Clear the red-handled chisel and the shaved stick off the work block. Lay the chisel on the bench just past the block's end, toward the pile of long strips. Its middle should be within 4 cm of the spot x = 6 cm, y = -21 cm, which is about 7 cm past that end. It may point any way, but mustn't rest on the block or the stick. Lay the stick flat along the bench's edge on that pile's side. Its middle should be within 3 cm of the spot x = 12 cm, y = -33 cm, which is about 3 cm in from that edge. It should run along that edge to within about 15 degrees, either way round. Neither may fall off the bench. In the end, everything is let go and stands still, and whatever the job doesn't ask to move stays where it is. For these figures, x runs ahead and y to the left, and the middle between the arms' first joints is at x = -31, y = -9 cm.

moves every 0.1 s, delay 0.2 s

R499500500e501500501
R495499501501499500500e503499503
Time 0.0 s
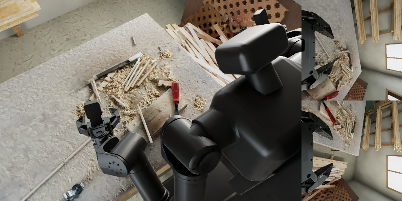C559 R584726462438559552564500577095e642715358 L444725369472556578595502532095e517716273

R489498501501498500500e506498505
R483498501501497500500e509497508
R478497501502496501500e512496510
R475497499502495501500e514495512
R474500496501495500500e516494514
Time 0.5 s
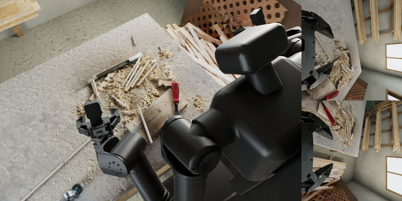C559 R579725462436557551562499578095e644715360 L444725369472556578595502532095e517716273

R472503492501495499500e517492516
R471504489500495499500e518491517
R472507484499495498500e519490518
R476509480498495497500e519489519
R478511476498494496500e518488519
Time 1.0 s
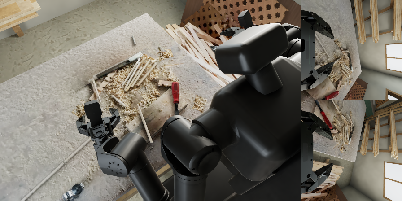C559 R565725458432556547556499583095e652711368 L444725369472556578595502532095e517716273

R483513474497495495500e517487520
R487515472496495495500e517486519
R492515472496495494500e515486519
R496516472496496493500e514486518
R500515473497497493500e512486516
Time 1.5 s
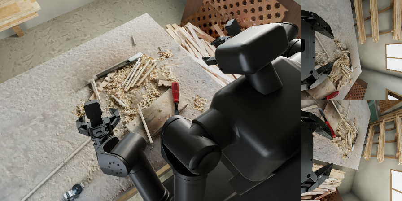C559 R555731445432563538549500587095e660705377 L444725369472556578595502532095e517716273

R503514476497497493500e511487514
R505513477497497494500e509489512
R506510482498498494500e507491509
R505507486498498496500e505493507
R503504492499498498500e503496505
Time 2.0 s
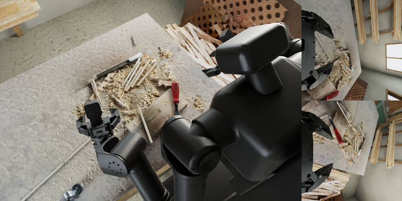C559 R556738433438572531545500589095e665699384 L444725369472556578595502532095e517716273

R501502497e501498502
R500501498
hold
hold
hold
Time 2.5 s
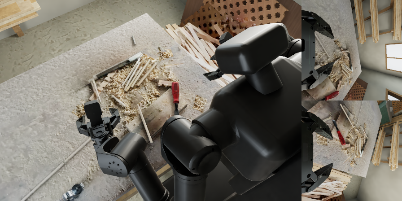C559 R557739430439574529543500590095e665699385 L444725369472556578595502532095e517716273

R493504493498508498500
R487507486495515497500
R468505478492521499500e437545484
R464508477491527499500e448529490
R466516469489531495490e451523487
R465522460487531497490e482502525
R473513467490519496491e512460597
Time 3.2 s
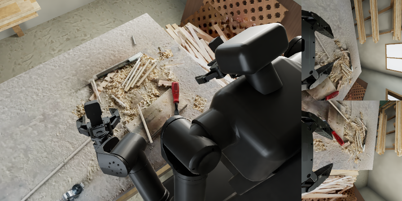C559 R550743425455580541570503572095e647712382 L444725369472556578595502532095e517716273

R484517476490517497488e501420653
R501517491495516491491e460379675
R515519501499515488494e434370654
R518527506498527484500e373352634
R519535511496539480492e335353599
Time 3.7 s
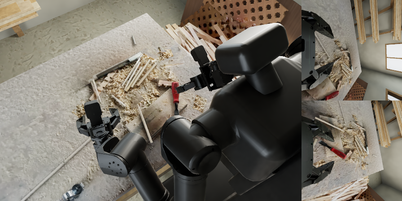C559 R531743406458585533581517556080e637703408 L444725369472556578595502532095e517716273

R519541518497549475493e325370562
R523543536503551472490e340389533
R522540548508551472492e361409509
R520526555514540478495e397429499
R512510550516526487500e434450494
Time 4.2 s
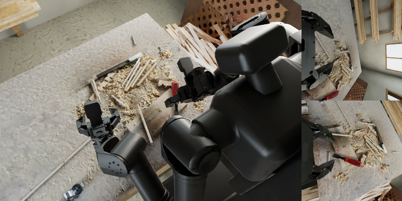C559 R525750388477596518594517530071e603683431 L444725369472556578595502532095e517716273

R500498530511509496500e470474495
R497497507503501500500
hold
hold
hold
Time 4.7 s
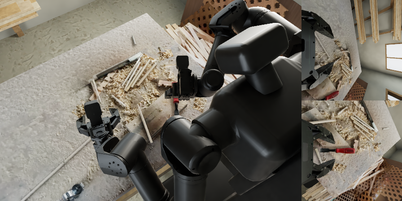C559 R529755401500594534600500502067e580667430 L444725369472556578595502532095e517716273

R498510503500500500492
R497521507500501500492
R500530510500502500493
R502532510e500509497
R503527508e498504497
R501518507
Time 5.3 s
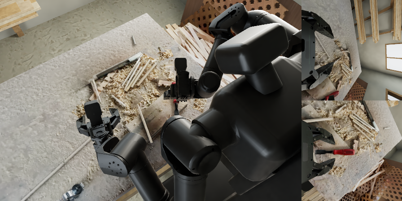C559 R527763404499594534600501501060e581670429 L444725369472556578595502532095e517716273

R500509504500500499460
R502505500500500499460
R500501500500500500460
R500501499500500500465
R501501499500500500476
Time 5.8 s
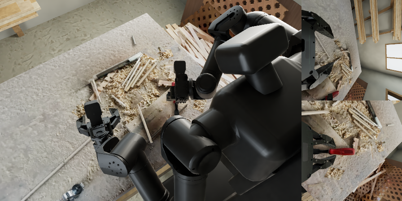C559 R527769406499594534600500501030e581672429 L444725369472556578595502532095e517716273

R501501499500500500476
R501501499500500500476
R501493500
R501485500
R503477506
R504474512
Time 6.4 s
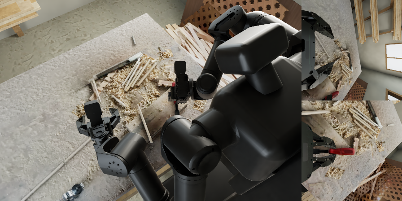C559 R528768406500594534600500501025e581671429 L444725369472556578595502532095e517716273

R503482510e503480508
R499492506e498487503
R497496503
R498498502
R499498501
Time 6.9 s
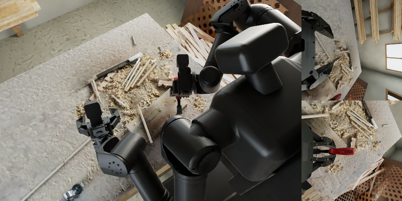C559 R530761408500594534600500501025e582664432 L444725369472556578595502532095e517716273

R499498501
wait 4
R505500507
R511500515500499500490
R521500527500498499490
R527500535500497499490
R533506542500498500490
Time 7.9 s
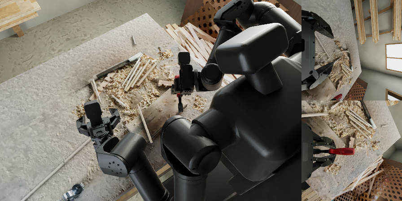C559 R532761412499594534600500503025e587663434 L444725369472556578595502532095e517716273

R536513545500498500490
R527526532
R515535519
R507534504
R506528498
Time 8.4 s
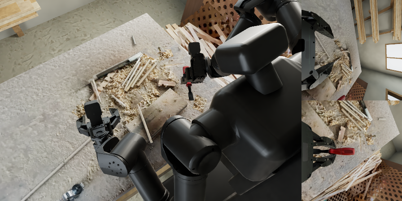C559 R544767429497594534600501508025e604659440 L444725369472556578595502532095e517716273

R502517497
R501510498
R501505499500499500528
R501503499500500500528
R502502499500500499525
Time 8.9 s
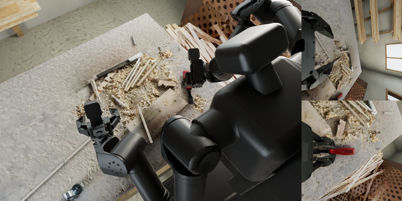C559 R545777430497594534600500507026e603665439 L444725369472556578595502532095e517716273

R502502498500500499513
R501501499
R502501499
R502501499
R501501499
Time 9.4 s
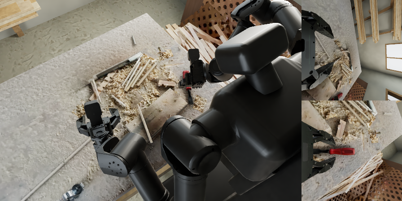C559 R545777430497594534600500508052e603665439 L444725369472556578595502532095e517716273

hold
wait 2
R500490499
R500480498
R498463497
R497451497
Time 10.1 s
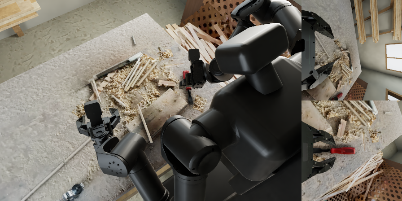C559 R546775429498594534600499508052e603664439 L444725369472556578595502532095e517716273

R485449486498498503500
R475453476496496504500e500483503
R463472465494493505500e487498498
R456489459493493505500
R454500454492493504494
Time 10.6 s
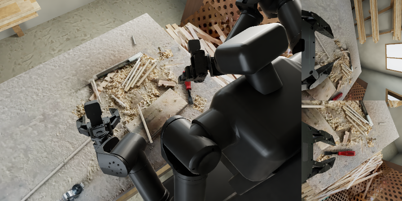C559 R540755420495595530599502511052e603655440 L444725369472556578595502532095e517716273

R454501452492492504494
R454501453492492504491
R454501453492493504494
R454501453492493504494
R455501452492493504500e475526481
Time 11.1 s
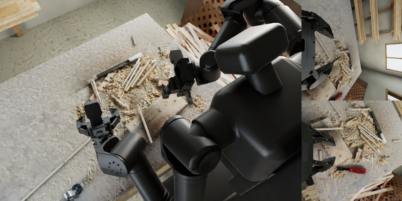C559 R519754398487598516597510523046e589661436 L444725369472556578595502532095e517716273

R457501456492493504500e479527480
R462503457492494503500
R470501468494496503500
R477499475496497502500
R488500488e496511492
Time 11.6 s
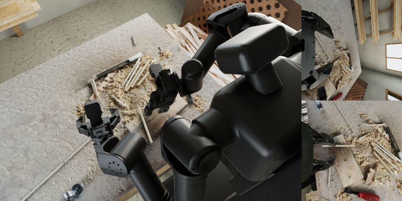C559 R499755377480598501593518532042e578671427 L444725369472556578595502532095e517716273

R494499495e501509496
hold
hold
hold
hold
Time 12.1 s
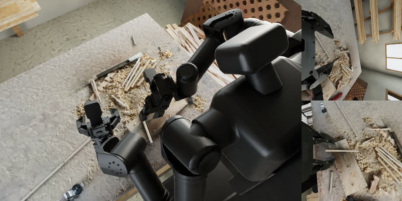C559 R495755372479598498592520533042e575674424 L444725369472556578595502532095e517716273

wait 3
R496510503500500500489
R492521506500501500489
R491528505500501500491
R492529501e501521488
R495524499e502521489
R499519496
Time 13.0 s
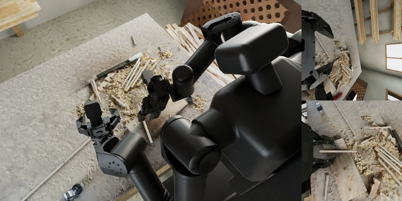C559 R491763375478598499592521533032e574677422 L444725369472556578595502532095e517716273

R498509496499500500469
R499503498499500500469
R500500498500500500477
R499500499500500500491
R500500499500500500491
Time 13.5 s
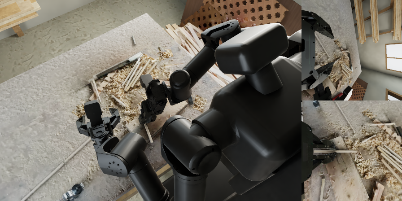C559 R491769375479598498592520532010e575682419 L444725369472556578595502532095e517716273

R500500498500500500491
R500491499
R500482499
R502474506e508496509
R506471512e513495512
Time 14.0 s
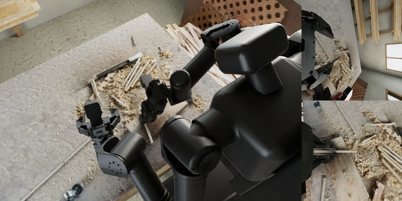C559 R491767374479598498593520532010e575681419 L444725369472556578595502532095e517716273

R505483509
R501494504
R499499502
R499499501
hold
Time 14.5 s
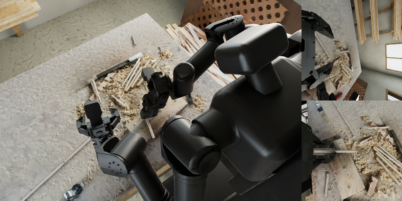C559 R493759377479598498593520532010e578680423 L444725369472556578595502532095e517716273

R499499501
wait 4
R505499507500499500491
R511499513
R519498524500498500491
R524498529500496500491
R531497539500496500491
R536496544500496500491
R539495549500496500491
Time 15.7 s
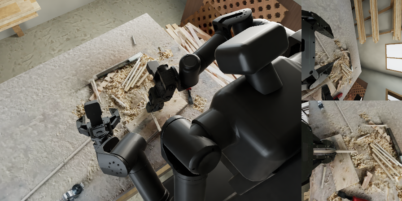C559 R500758385479598497591521537010e587677429 L444725369472556578595502532095e517716273

R539495550500496500491
R540497551501496500491e552489511
R540499551501496500491e550491507
R541502548499497500491
R541503549500497500491
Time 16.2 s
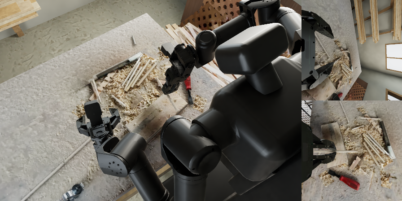C559 R518756408479598495586521546010e610669438 L444725369472556578595502532095e517716273

R541503551501496500491
R541504550501496499491
R541503550500497499491e528493497
R540503549500498500491e525496496
R541504549
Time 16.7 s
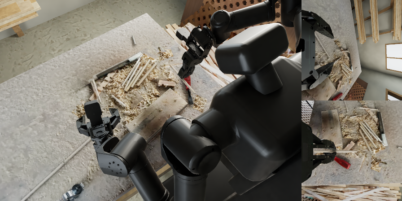C559 R537757431480598493581521554010e628662439 L444725369472556578595502532095e517716273

R542505547
R535515542
R529526535
R519534516
R509537503
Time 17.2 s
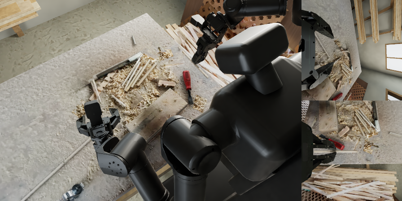C559 R555761454479597493580522555010e635661438 L444725369472556578595502532095e517716273

R502531496e491518497
R502524496e494516497
R501514495
R501509495
R500504498500500500514
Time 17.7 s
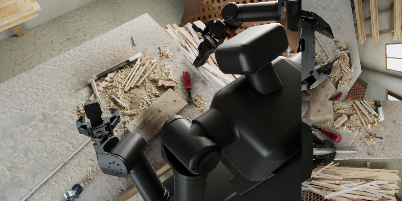C559 R558775457480598493581521555010e633666437 L444725369472556578595502532095e517716273

R500502498500500500514
R501502498499499500512
R501502498499500499506
R501501498
R500500498
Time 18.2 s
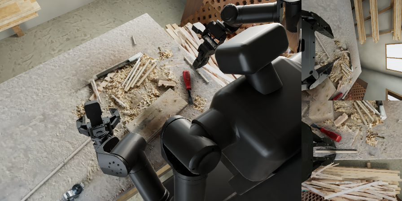C559 R558776457480598493581521555022e632667437 L444725369472556578595502532095e517716273

hold
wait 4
R501487500
R500475500
R498460493501500501522
R497452485501499501522
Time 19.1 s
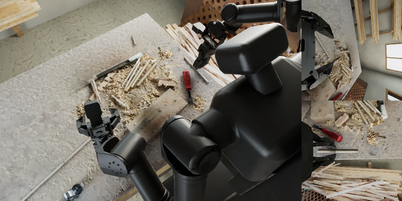C559 R559774456481598492581520555023e634666437 L444725369472556578595502532095e517716273

R498454472501499502540
R498459466501500502540
R500468465500500501540
R499475473500499500534
R499486486500499500522e508501496
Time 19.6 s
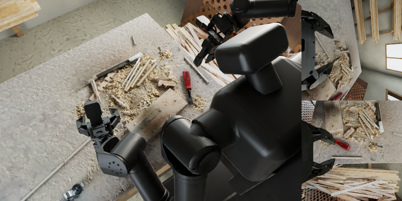C559 R559754444480598492581521555067e644659435 L444725369472556578595502532095e517716273

R498494497501500501512e504503498
R500500500500501501505
hold
hold
hold
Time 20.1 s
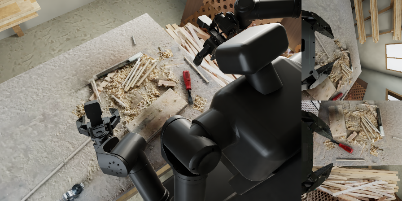C559 R559749439480598493581521555095e647659434 L444725369472556578595502532095e517716273

hold
hold
hold
hold
hold
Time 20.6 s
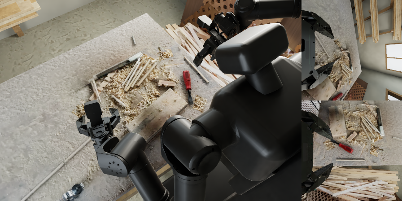C559 R559749439480598492581521555095e647659434 L444725369472556578595502532095e517716273

hold
hold
hold
hold
hold
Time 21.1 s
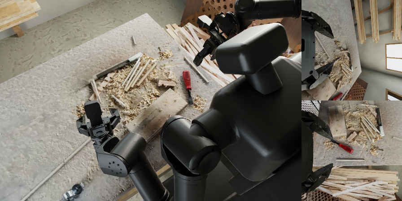C559 R559749439480598492581521555095e647659434 L444725369472556578595502532095e517716273

hold
hold
hold
hold
hold
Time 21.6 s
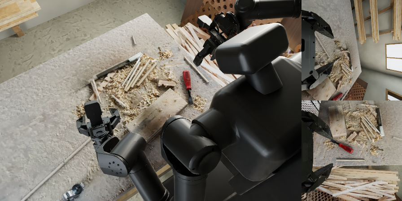C559 R559749439480598492581521555095e647659434 L444725369472556578595502532095e517716273

done
